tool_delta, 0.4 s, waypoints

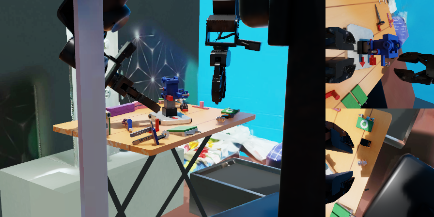R 184 239 1342, -1 100 1, -31 1 -95, 44. L -26 260 1320, 77 58 26, 32 0 -95, 20. Camera 311, 0 20 98, 100 0 0

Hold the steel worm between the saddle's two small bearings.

R509501554500503502489 L500500500500500500501
